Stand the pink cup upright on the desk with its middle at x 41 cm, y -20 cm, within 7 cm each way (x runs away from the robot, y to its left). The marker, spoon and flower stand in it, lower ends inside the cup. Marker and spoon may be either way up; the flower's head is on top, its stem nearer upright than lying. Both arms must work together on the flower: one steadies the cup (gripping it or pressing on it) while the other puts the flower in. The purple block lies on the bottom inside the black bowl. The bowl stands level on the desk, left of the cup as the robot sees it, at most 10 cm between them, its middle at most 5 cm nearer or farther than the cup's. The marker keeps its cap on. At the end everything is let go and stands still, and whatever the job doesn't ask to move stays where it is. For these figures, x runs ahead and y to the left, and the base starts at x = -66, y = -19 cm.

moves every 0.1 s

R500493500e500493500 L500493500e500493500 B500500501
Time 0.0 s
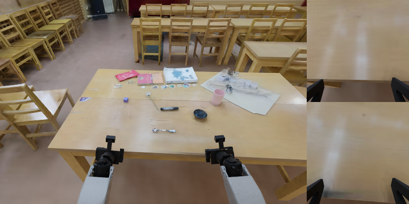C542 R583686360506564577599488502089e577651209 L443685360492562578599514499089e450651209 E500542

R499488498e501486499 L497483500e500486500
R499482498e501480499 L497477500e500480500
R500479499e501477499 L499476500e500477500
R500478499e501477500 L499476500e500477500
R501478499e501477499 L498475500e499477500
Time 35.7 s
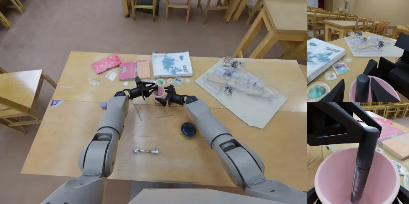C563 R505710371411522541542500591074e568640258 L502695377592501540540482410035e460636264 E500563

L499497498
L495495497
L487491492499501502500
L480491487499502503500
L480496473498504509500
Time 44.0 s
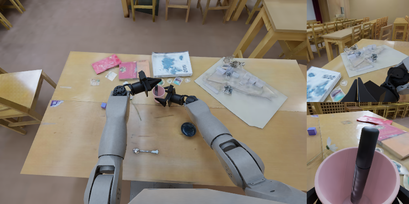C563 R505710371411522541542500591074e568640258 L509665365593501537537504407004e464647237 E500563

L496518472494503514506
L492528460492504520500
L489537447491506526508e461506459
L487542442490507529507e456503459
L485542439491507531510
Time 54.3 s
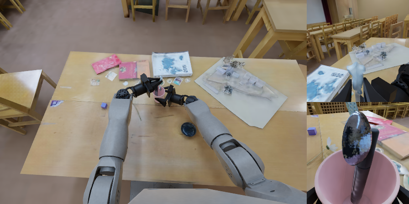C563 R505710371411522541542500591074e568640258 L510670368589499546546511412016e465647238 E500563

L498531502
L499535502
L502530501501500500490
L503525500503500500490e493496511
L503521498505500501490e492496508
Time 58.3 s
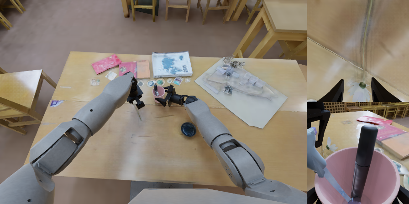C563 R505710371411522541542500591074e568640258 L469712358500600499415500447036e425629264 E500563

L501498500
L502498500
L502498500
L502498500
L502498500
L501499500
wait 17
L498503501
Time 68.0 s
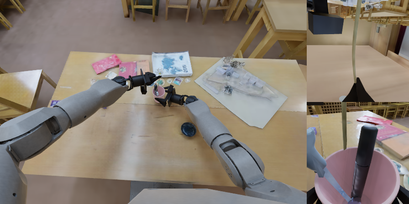C563 R505710371411522541542500591074e568640258 L509666373595507529471509595000e410614272 E500563

L501525501
L501533499
L502535496
L502534495
L502528496
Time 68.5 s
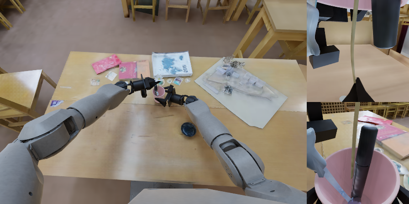C563 R505710371411522541542500591074e568640258 L508680374596506528471508595000e420619274 E500563

L502523498
L502520498e518503505
L502520498e519503506
L501515498500501500516
L501507501500500499516
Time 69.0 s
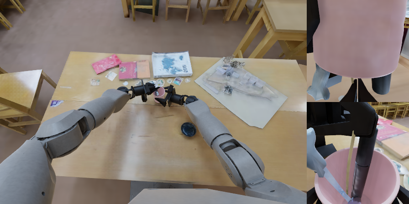C563 R505710371411522541542500591074e568640258 L508690372596506528472509596008e428622275 E500563

L502501500500500499514
hold
L495499497
L489498495
L477499490500498503500
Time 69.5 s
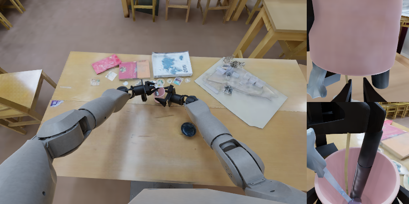C563 R505710371411522541542500591074e568640258 L507689373596505529471508595015e426621274 E500563

L466500486499496506500
R500499500500500500516 L455505476496493512506
R500499500500500500516 L449510471494489517506
R500499500500500500514 L447513466491485521509e423463471
L443515463489481525507e425458469
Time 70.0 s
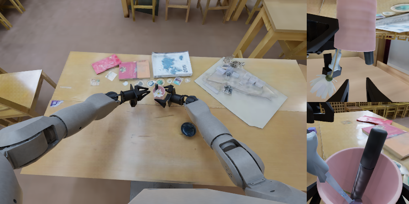C563 R505710371411522541542500591088e568640257 L491693365587525541455509589024e403614265 E500563

R504498498 L433518465486479528510e431456469
R508496496 L423516472484476530507e439458469
R518493491 L414517480481475530509e449462473
R529495484499500499500 L412518485480476529506e461468478
R541500472498499493496 L417517490479478524509e474476484
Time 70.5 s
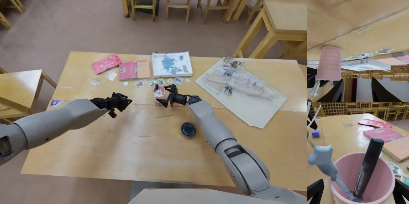C563 R509706368411522540541499591088e574643251 L458704356549570552424504565038e384601256 E500563

R543501462497498488500 L430514493481481518507
R540502452497498482488 L440514495481482515510
R526503465497499486491 L468506498488490508507
R523503458497498484495e541499462 L465506500488489507500
R527506447496498477490 L455510499485486509505
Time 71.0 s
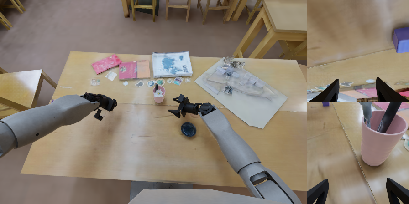C563 R524709349420548536538495592073e594646230 L434710353520591537409503542050e381597255 E500563

R530497437497496472490e556490449 L449513498482484510505
R540500436497498469485 L464508500488489506504
R541505433496499468490 L480504501493494503500
R534506433496499470484 L493502500497498501500
R529502439497499472490
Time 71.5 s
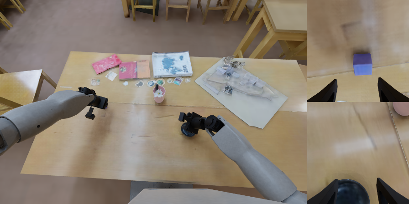C563 R541710320455584531530482594047e616640211 L420714353507597525404500528054e383598258 E500563

R524499452499500475488
R521498461500501479493
R516497477501501485493
R512497486500501490500
R506497494500500495500
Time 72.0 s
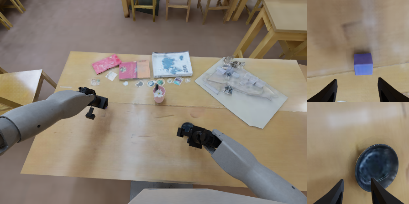C563 R548711304480593530525475594036e624636204 L420714353507597525404500528054e383598258 E500563

R503497499e498500496
R501497501e497500496
R499498501
R498498500
R497499499
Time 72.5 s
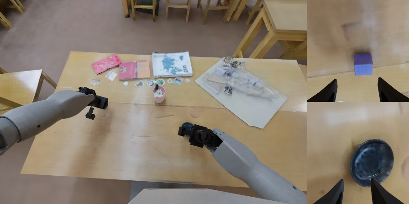C563 R550710305482593531524474594036e624636204 L420714353507597525404500528054e383598258 E500563

R499498501
R499498501
hold
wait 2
R499503500499501497500 L499503501500499500500
R497507500498502493500 L498507503
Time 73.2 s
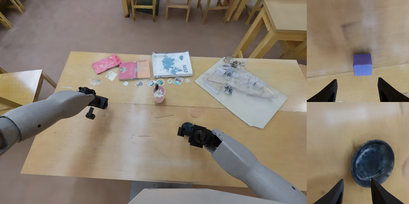C563 R549711304484594530524474594035e622637205 L419714354507597525404500528054e383599258 E500563

R493515499496504487500 L497514507500497500500
R491519504496505483500e467517518 L497519510500497500500
R493517511498504487500e461518510 L499522508
R492517509499504493500 L502520506500499500500
R495514502498502497500 L502513504
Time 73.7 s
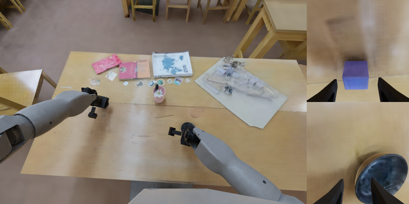C563 R545720306504596526524474593035e610643210 L418723358507597524403501523054e389603262 E500563

R502510501e479507490 L502509502
R504504502500501499464e484505488 L501503501501500500460
R499503498500501500464 L499501501501500500460
R492503490497499501479 L499499500500500500470
R499501496498500500495 L499499500500500500481
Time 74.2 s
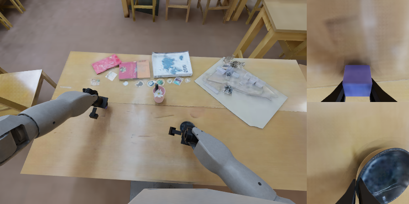C563 R547721308506596527524472593004e606645208 L419724358507597525403501523030e391604263 E500563

R501502496 L499499501501500501481
R501502496 L499499501501500501481
R500497496 L500495500
R500492497 L501491499
R489486500499497501496e489502495 L505481501500499499490
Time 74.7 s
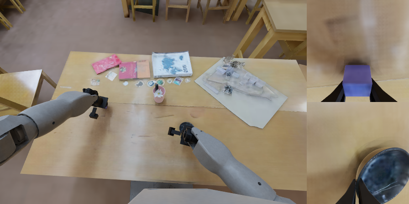C563 R545720306506597525523475594004e605645209 L419724358507597525403501523030e390604262 E500563

R481482505500494500496e483505497 L511473502
R463483512502489500496 L522464506499496497490
R443485514501484502497 L531457510499495496490e492484505
R436486524502481502497e464508528 L543455512500492493490e496487507
R438487534503480501497e456508531 L547454515500490492490
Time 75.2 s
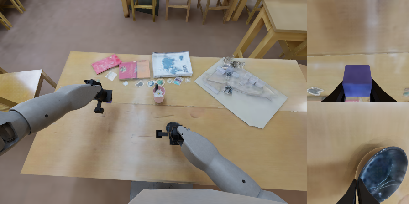C563 R526717309500597524499476597003e595648215 L432707362511596524401508512030e387599263 E500563

R433492532503480501497 L545461512500490491490
R429493527501480501497 L538471506500492493490
R440491538502483500497 L528482502500494495490
R448490549502485500497 L520489499499496496490
R458489563503488501497 L510495499e500494504
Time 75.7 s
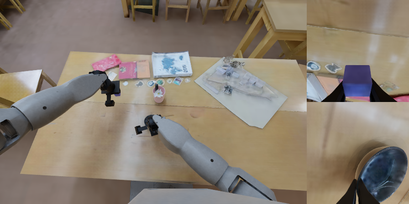C563 R497718322493597521468478592003e576648234 L445696365517595525402518499030e388599264 E500563

R461489568503490501497 L504497499e498492504
R464489570503491501497 L501495501
R464489570502491501497 L501492505
R466490564502492501497 L502493504
R468492560502493501497 L502495501
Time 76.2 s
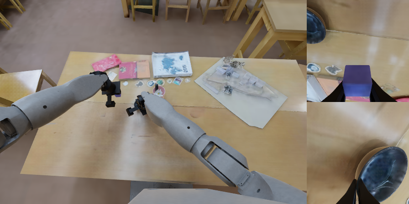C563 R481719351488597521454476586003e556639258 L446697364517595525402517499030e388598265 E500563

R475496544502495501497 L501497500
R482501530501496500497e472473531 L501497500
R489503518e485482520 L499498500e498492504
R498508507 Le498492504
R500505504 L498496503
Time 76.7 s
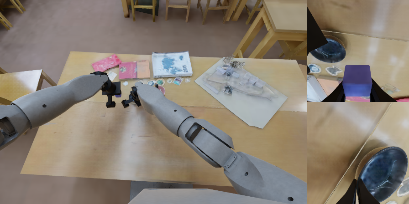C563 R474719363486596523450473583003e544629270 L446696365517595525402517499030e388597266 E500563

R501504501 L500496503
R502503500 L500502497
R502502499 L500502497
R503502498
R503503498
